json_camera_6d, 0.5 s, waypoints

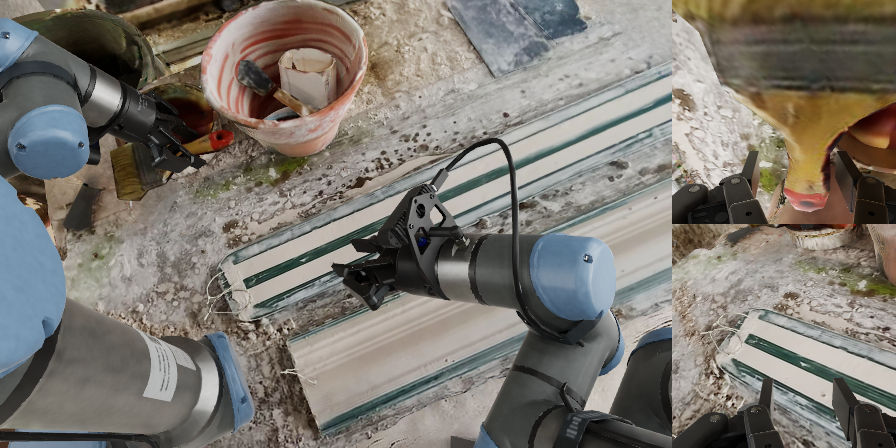R 20 47 652, -66 0 75, 55 -68 48, 42. L -239 -126 803, 47 24 85, -32 -85 42, 55. Camera 767, -6 -37 -93
{"right": {"position": [0.020, 0.047, 0.652], "rotation": [-0.513, -0.730, -0.451, 0.552, -0.683, 0.477], "gripper": 0.042}, "left": {"position": [-0.239, -0.126, 0.803], "rotation": [-0.819, 0.475, 0.322, -0.323, -0.846, 0.425], "gripper": 0.055}}

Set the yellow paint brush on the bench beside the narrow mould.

{"right": {"position": [0.020, 0.047, 0.652], "rotation": [-0.513, -0.730, -0.452, 0.553, -0.683, 0.477], "gripper": 0.042}, "left": {"position": [-0.211, -0.076, 0.791], "rotation": [-0.825, 0.520, 0.219, -0.393, -0.809, 0.438], "gripper": 0.014}}
